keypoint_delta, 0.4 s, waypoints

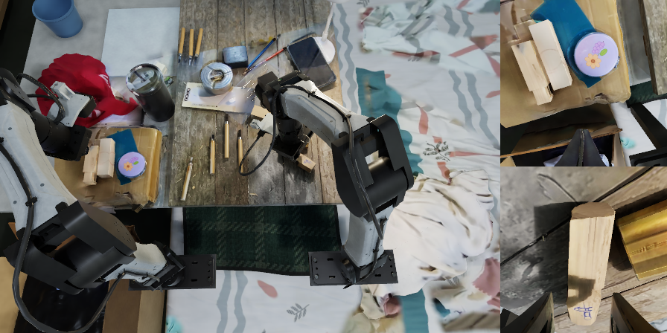R 112 772 306, 22 97 -13, 56 -2 83, 37. L -359 620 254, 5 99 15, 97 -1 -24, 0. Camera 824, -1 95 33, 100 1 0

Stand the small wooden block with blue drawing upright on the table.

R499516504501498490507499497 L501500499498501502498501502
